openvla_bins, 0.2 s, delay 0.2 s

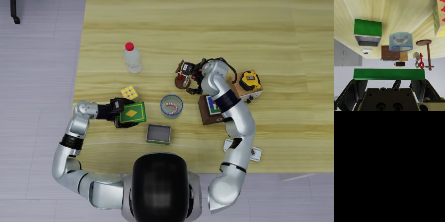R 89 -108 904, -33 2 94, -36 92 -14, 79. L -113 9 906, 86 5 50, -14 -93 33, 71. Camera 975, 2 -35 -94

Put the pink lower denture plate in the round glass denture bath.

167 120 131 137 125 176 254 132 136 131 126 127 140 176
